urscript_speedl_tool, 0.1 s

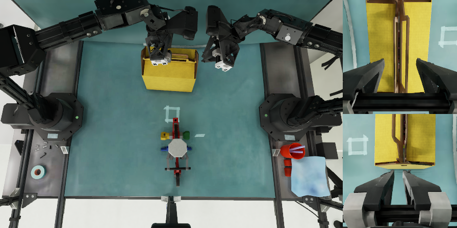R 119 576 323, -54 84 -3, 5 7 100, 11. L -13 564 334, 27 96 0, -6 2 -100, 48. Camera 784, 0 98 21, 100 0 0

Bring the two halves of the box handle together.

speedl(in_tool([-0.018, -0.003, 0.037, -0.06, 0.01, -0.09]), a=5) # right
rq_move(255) # right
speedl(in_tool([0.000, 0.007, -0.001, 0.00, 0.00, 0.00]), a=5) # left
rq_move(71) # left
